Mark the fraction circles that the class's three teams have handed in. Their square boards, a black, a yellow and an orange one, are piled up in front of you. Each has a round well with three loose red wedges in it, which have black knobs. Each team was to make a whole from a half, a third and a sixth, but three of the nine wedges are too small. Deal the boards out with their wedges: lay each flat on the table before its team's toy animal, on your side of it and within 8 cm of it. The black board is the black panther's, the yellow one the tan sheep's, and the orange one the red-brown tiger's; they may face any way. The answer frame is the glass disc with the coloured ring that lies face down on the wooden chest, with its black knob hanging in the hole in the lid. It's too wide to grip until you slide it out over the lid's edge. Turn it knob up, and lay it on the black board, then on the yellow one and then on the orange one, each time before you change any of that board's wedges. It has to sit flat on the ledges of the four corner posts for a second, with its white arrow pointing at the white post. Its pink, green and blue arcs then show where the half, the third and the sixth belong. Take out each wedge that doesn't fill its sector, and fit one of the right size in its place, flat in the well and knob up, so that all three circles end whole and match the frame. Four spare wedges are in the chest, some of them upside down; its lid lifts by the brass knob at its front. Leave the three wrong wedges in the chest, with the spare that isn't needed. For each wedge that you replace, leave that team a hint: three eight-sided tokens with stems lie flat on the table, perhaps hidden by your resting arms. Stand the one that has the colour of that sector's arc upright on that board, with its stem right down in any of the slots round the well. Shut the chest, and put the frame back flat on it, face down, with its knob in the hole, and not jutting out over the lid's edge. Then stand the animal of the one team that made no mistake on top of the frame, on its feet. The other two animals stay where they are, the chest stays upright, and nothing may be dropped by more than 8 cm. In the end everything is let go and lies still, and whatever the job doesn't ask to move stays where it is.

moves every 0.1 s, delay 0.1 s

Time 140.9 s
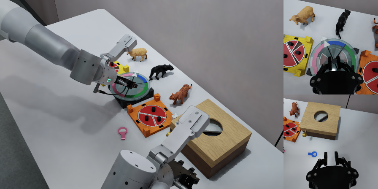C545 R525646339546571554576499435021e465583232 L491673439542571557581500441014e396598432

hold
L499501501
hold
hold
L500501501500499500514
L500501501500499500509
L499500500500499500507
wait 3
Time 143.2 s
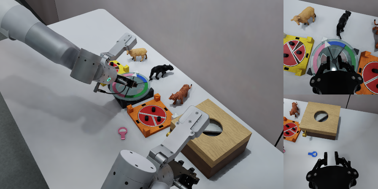C545 R525646339546571554576499435021e465583232 L491672439541571557581500442022e397596432

hold
L500500500500500500478
L500500500500500500478
L500500500500500500487
L500500500500500500487
L500500500500500500487
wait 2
L500498500
L501496500
L501493500
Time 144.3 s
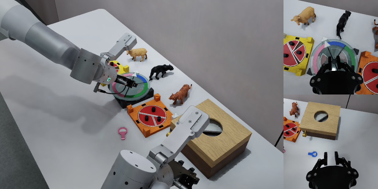C545 R525646339546571554576499435021e465583232 L491672439541571557581500442014e397596432

L502489501
L492486511500498500490
L482485522500496499490
L485489520501497499490
L485495521501497500490
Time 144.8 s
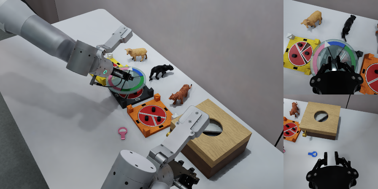C545 R525646339546571554576499435021e465583232 L487668444539571558583500444014e393594436

L482499524500496500490
L476501532500494500490
L477501531500494499490
L479501526500495499490
L483501522500496500490
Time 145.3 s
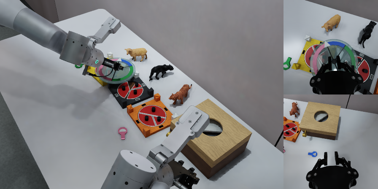C545 R525646339546571554576499435021e465583232 L477668456535571561587500451014e385592441

L486502518
L492501510
L493500508500498500490
L494500508
L493500509
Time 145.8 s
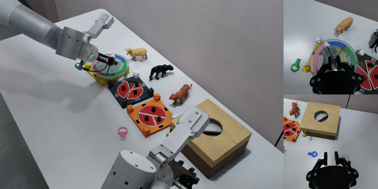C545 R525646339546571554576499435021e465583232 L472668463532571563589500454014e381592444

L494500508500499500490e497495502
L496500506e499495501
L497498506501499499490
L497499506
L496500506500499500490
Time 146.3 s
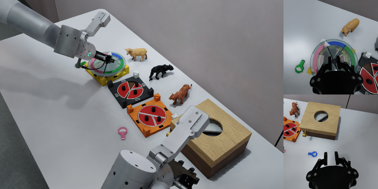C545 R525646339546571554576499435021e465583232 L469669466531571563590500456014e379591445

L498499504
L499499502
L501499501
L501498501
L501498501
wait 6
L499503499
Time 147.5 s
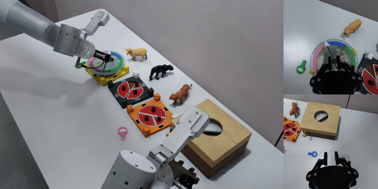C545 R525646339546571554576499435021e465583232 L468669467531571563590500457014e378590445

L499506498
L499507498
L499507498
L500505499
L500506499
L500506499
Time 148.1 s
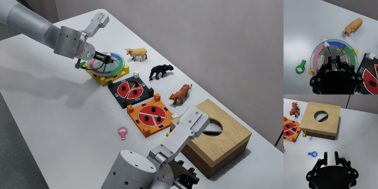C545 R525646339546571554576499435021e465583232 L468670467530571564590500457014e378591445

L500507499
L500506498
L499505498
L499504498
L499503499
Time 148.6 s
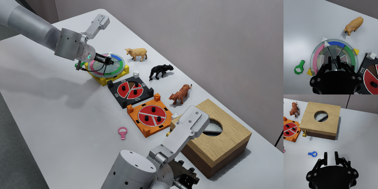C545 R525646339546571554576499435021e465583232 L468672467530571564590500457014e379592445

L500502499
L500502499
L499502499
L499502499
L499502499
L499502499
hold
hold
L499501499500499500514
L499501499500499500509
L500501499500500500507
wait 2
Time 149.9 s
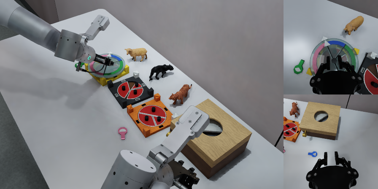C545 R525646339546571554576499435021e465583232 L468672467530571564590499457022e379592444

hold
hold
L500498501
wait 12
L500500500500500500478
L500500499500500500478
L500500499500500500487
L500500500500500500487
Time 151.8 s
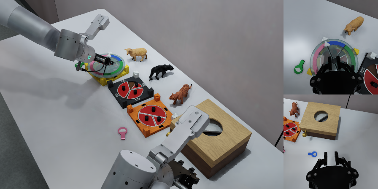C545 R525646339546571554576499435021e465583232 L468672467530571564590500457014e379592445

L500500500500500500487
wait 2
L501498500
L501496500
L501492501
L502490501
L501476501
L500463500
L504448498500502499490
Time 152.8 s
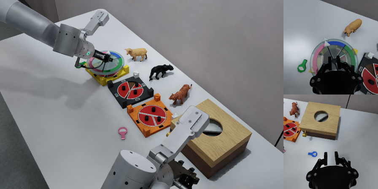C545 R525646339546571554576499435021e465583232 L468666467530571564590500457014e377589445

L506442496500504499490
L513449489500511498490
L517461482500516498490
L517477478500519499490
L518486478500519499490
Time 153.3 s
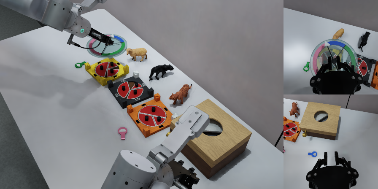C545 R525646339546571554576499435021e465583232 L473645461541572557581500442014e373580448

L517493478500519499490
L517496478501519500490
L516498478501518500490
L517498478500518499490
L516498477500519500490e497504501
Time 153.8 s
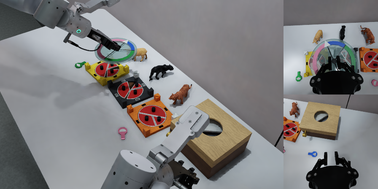C545 R525646339546571554576499435021e465583232 L482643448558571539557500418014e370578449

L516498479500519500490e499504500
L517500479499518499490
L516501480500518500490
L516500479500518500490
L517498479500518499490
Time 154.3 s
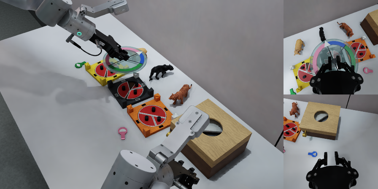C545 R525646339546571554576499435021e465583232 L490643436568571517524499403014e371578448

L517498479500518500490
L517499479500518500490
L519497478501518499490
L518498479501518500490
L518499478500519500490e518501493
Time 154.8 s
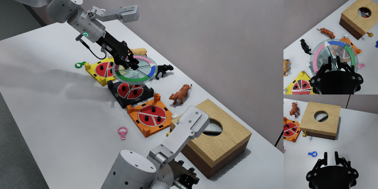C545 R525646339546571554576499435021e465583232 L498643424570571493491499400014e377576446

L518499479500519499490e520502491
L518503478500518500490
L517506477500518500490
L517514478500518500490
L517523480500517500490
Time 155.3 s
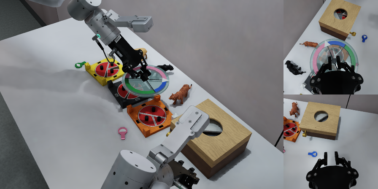C545 R525646339546571554576499435021e465583232 L506644412563571469457499410014e387577441

L511521488500510501490
L505525494500504500490
L503528497500502499490
L500532496500502501490
L501526496500502501490
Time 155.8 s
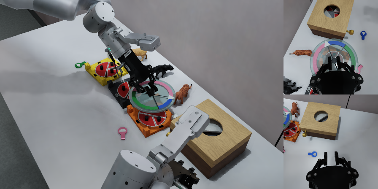C545 R525646339546571554576499435021e465583232 L510656407559571461445500417014e396582436

L501514498
L500512500e502512497
L501511500e501512498
L500513499
L500510498
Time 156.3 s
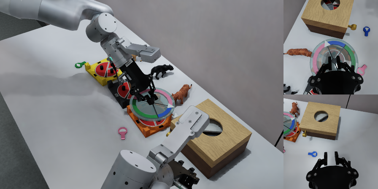C545 R525646339546571554576499435021e465583232 L510664407558571461444500417014e397587434

L501508499
L501508500
L500508500
L500509499
L500506499
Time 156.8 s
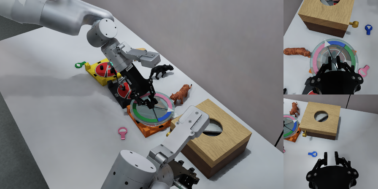C545 R525646339546571554576499435021e465583232 L510668407558571460444500417014e398590433

L500503499
hold
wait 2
L500503501
L499506501
L499506501
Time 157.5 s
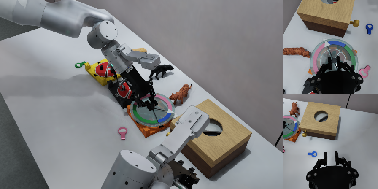C545 R525646339546571554576499435021e465583232 L510669407558571460444500417014e399591432

L500504500
L501503500
L500504500
L500505500
L500505500
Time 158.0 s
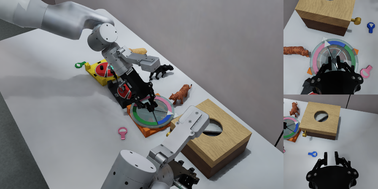C545 R525646339546571554576499435021e465583232 L510671407558571460444500417014e399592432

L500504500
L499502500
L499502500
L499502500
L499502500
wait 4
L499501500499500500514
L499501500499500500509
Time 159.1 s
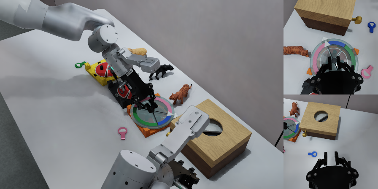C545 R525646339546571554576499435021e465583232 L510672407558571460444500417014e399593431

L499501500500500501507
hold
hold
hold
L501498501
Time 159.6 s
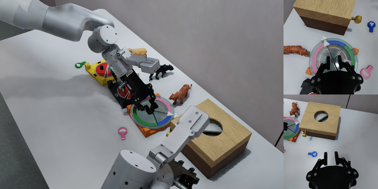C545 R525646339546571554576499435021e465583232 L510673407558571460444499417022e399593431

L501497500
L501497500
L501498499
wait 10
R497506514502502498509 L501493500
R493512527504504496509 L502486501
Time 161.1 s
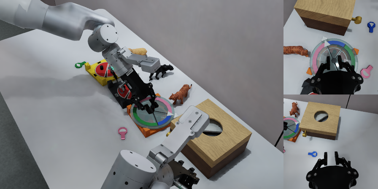C545 R526646340548570553575499434022e466583232 L510672407558571460444499417022e399592432

R488514525503502498506 L502487502
R489515523503503498500 L494488507500498499500
R492515528504505496500 L486487510499495500500
R486519535505504497500 L483483514499494500500
R490514523503503498500 L488488509500496500500
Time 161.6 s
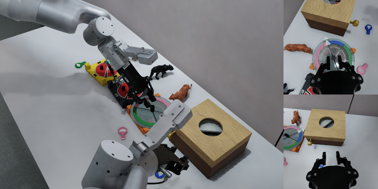C545 R522652353557562554570499428029e472590241 L507666409559571462447499415022e394588436

R492514521502504498500 L485490512500494500500
R493515526504505496500 L478490517500492500500
R487519534505504496500 L474488523500490500500
R491515520502503498500 L483492515500494499500
R492512518502503498500 L481492514500494499500e474501512
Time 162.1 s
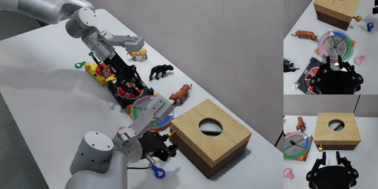C545 R518658366565554554564500423029e478600254 L499660416564571470458499409022e382585444

R496511520503504497500e501524523 L475491519500491500500
R491514523503503498500e499526525 L472492522500489500500
R496509512502503499500 L473492520500490500500
R498504504 L476491518499491500500
L480492517499492500500
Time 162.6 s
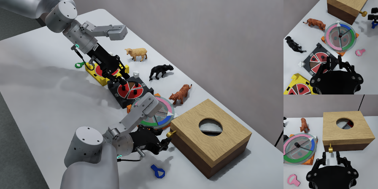C545 R516663374569550552560500420029e478609263 L487656425568571481473499404022e368584449

L483494514500494500500
L490496508500497500500
L492497506500497500500
L492497506500496500500
L491497507500497500500
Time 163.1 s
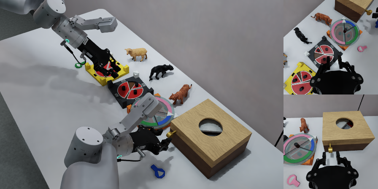C545 R516663374569550552560500420029e478609263 L481654429569571486481499402022e360583451

L493497507500497500500
L494497506
L494498505500498500500
L494498506500497500500e491505500
L494498505e492505500
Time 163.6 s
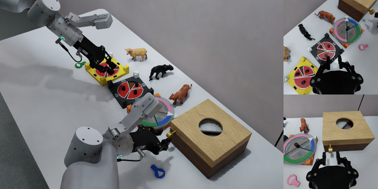C545 R516663374570550552560500420029e478609263 L478652432570571489486499401022e356583451

L496501502
L498502501
L499502500
L499502500
L499502501
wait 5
R504503503
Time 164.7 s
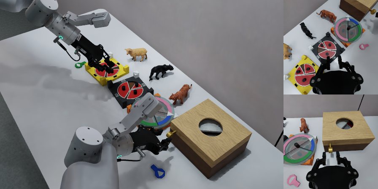C545 R516663374570550552560500420029e478609263 L477652433570571490487499401022e355584451

R508505506
R508505507
R507504505
R506503505
R505502504
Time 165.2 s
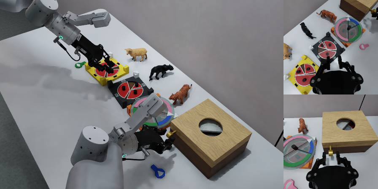C545 R519665376570550552559500420029e478610265 L477652433570571490487499401022e355584451

R505502504
R505502504
R504502504
R502501503
hold
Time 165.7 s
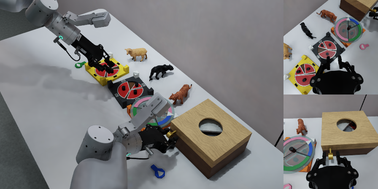C545 R521667377570550552559500420029e479611267 L477652433570571490487499401022e355584451

hold
hold
R500499501499499500470
R500499501499499500470
R500500500500500500481
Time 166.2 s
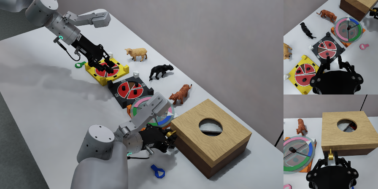C545 R521667378569550552560500420015e479610267 L477652433570571490487499401022e355584451

R500500500500500500489
R500500500500500500488
R500500500500500500488
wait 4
R501487501
R503474502501500498490
R507460505502500497490
R510456507502500497490
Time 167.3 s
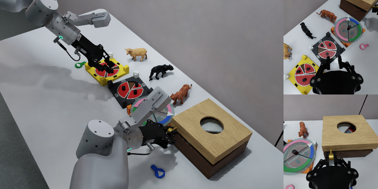C545 R522661378570549552560500420012e480609267 L477652433570571490487499401022e355584451

R515454511503500497490
R518456513503500497490
R521460515502500497490
R524462517502500497490e504497512
R526467519502500497490e504499515
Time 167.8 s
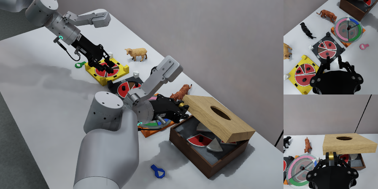C545 R530641384572545554560500420012e482603269 L477652433570571490487499401022e355584451

R528471520502500497490
R528477520502500498490
R528481520502500498490
R520488514
R521491515501501499490
